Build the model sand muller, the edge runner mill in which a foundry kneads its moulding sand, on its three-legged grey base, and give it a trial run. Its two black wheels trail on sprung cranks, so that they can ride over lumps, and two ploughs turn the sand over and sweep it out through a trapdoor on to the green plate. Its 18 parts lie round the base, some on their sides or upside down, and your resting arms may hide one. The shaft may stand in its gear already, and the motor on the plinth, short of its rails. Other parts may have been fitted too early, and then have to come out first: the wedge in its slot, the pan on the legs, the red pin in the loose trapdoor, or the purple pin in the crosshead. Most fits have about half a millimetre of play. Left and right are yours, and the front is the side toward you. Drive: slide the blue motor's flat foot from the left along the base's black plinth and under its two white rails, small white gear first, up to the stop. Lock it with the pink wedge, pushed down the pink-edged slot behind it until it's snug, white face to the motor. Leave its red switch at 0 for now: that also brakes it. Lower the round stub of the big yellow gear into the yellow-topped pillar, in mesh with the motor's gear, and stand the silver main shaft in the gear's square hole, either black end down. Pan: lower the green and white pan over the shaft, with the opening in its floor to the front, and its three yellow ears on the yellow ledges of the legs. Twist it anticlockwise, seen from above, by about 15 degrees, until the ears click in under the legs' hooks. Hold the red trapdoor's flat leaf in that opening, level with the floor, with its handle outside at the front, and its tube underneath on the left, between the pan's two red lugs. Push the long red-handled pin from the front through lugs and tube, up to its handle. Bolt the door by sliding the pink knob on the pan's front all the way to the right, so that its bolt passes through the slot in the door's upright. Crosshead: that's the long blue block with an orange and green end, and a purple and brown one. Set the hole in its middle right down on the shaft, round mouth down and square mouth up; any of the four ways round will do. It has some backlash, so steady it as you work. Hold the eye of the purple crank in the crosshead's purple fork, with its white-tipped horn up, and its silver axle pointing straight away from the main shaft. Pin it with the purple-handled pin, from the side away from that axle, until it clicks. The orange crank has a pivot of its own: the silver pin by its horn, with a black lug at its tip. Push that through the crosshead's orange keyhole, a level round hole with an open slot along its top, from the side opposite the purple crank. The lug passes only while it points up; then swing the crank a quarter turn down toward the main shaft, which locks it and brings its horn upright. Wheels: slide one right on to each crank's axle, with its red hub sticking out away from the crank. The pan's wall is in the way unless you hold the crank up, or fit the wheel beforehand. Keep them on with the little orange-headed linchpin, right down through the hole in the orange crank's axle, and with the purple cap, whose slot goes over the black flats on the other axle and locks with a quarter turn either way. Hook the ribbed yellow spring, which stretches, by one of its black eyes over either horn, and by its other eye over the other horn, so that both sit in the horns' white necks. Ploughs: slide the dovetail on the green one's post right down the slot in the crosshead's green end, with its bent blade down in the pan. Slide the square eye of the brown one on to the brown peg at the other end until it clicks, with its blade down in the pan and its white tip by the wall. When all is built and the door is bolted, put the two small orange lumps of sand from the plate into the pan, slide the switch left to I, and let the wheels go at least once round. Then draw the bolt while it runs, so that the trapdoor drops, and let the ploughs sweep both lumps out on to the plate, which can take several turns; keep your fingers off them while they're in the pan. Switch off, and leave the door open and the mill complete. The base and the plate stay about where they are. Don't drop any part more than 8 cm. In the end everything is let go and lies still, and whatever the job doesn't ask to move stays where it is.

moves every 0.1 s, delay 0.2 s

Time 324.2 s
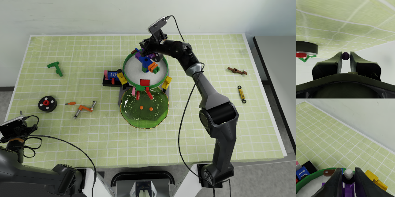C566 R499653385440554559570500571015 L358706307463556575410500456013

R500504500
R499506500
R499508500
R500510500
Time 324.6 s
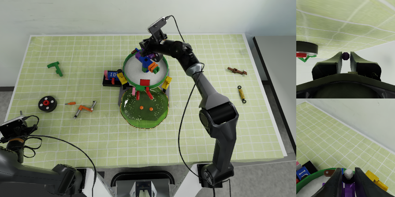C566 R499653385440554559570500572015 L358706307463556575410500456014

R499511500
R499513499
R499514499
R499517499
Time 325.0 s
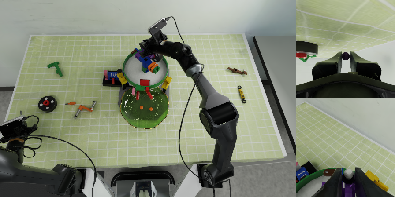C566 R499654385439553559570500571015 L358706307463556575410500456014

R499520499
R500500500500500500490
hold
R500502500
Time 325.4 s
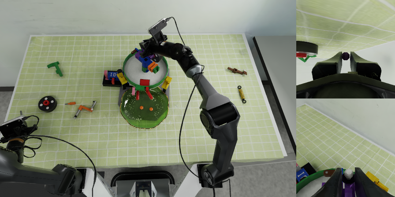C566 R499654385439551560570500571015 L358706307463556575410500456014

R500503500
R501503500
R499501499498500498490
R497499497497499497490
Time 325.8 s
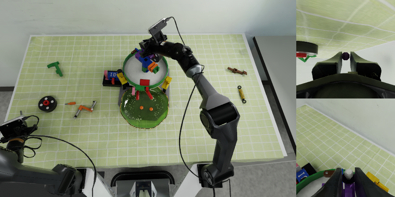C566 R499654385439551560570500571015 L358706307463556575410500456014

R497500497497499497490
R496501497498499498490
R496503497
R496504498
